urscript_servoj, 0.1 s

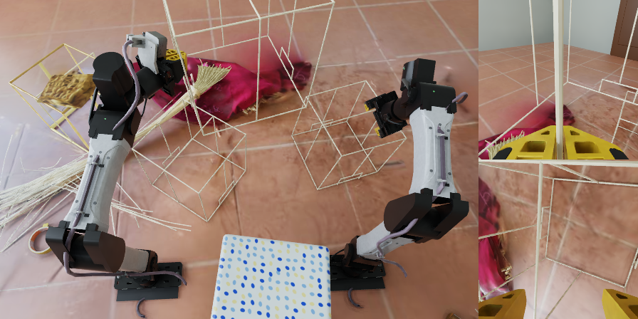R joints -13 92 104 -75 -7 57, 360 -373 278, 47 2 -88, -82 -36 -44, 53. L joints -8 83 90 -7 35 -3, 420 155 469, 74 -68 0, -68 -73 4, 3. Camera -138 42 948, 49 -2 -87, -4 -100 0
servoj([-0.2271, 1.5987, 1.8109, -1.3118, -0.1168, 1.0007]) # right
rq_move(110) # right
servoj([-0.1407, 1.4558, 1.5769, -0.1149, 0.6101, -0.0481]) # left
rq_move(247) # left

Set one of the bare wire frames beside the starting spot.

servoj([-0.2057, 1.6990, 1.8941, -1.3187, -0.2263, 1.1547]) # right
rq_move(113) # right
servoj([-0.1425, 1.4360, 1.5538, -0.1051, 0.6279, -0.0590]) # left
rq_move(255) # left
